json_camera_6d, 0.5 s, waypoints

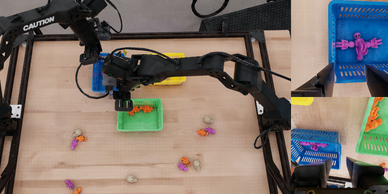R -105 -27 1006, -48 20 85, 2 97 -22, 29. L -165 -155 1037, 27 44 85, 2 88 -47, 29. Camera 1006, -1 -36 -93
{"right": {"position": [-0.105, -0.027, 1.006], "rotation": [0.876, 0.094, 0.474, 0.016, 0.975, -0.222], "gripper": 0.029}, "left": {"position": [-0.165, -0.155, 1.037], "rotation": [0.961, -0.148, -0.233, 0.023, 0.884, -0.467], "gripper": 0.029}}

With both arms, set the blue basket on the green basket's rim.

{"right": {"position": [-0.107, -0.026, 1.008], "rotation": [0.876, 0.092, 0.474, 0.019, 0.974, -0.224], "gripper": 0.030}, "left": {"position": [-0.155, -0.169, 1.060], "rotation": [0.949, -0.166, -0.270, 0.016, 0.875, -0.484], "gripper": 0.030}}
